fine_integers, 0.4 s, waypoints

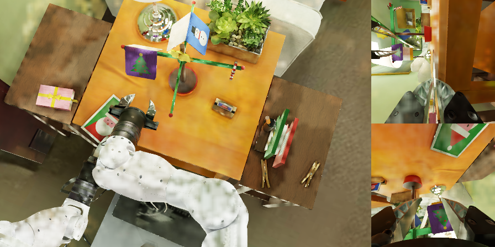R 487 196 168, 78 15 -61, -6 99 16, 55. L 340 282 13, 99 5 -10, -10 -1 -99, 4. Camera 224 -60 1336, 20 9 -98, 39 -92 0
48732,19623,16811,191,22402,2111,5478,33974,28223,1276,-13150,12451,-11315,390

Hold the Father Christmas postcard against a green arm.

45791,14904,13505,2172,21678,3203,5431,33842,28919,1237,-12197,13898,-12656,0
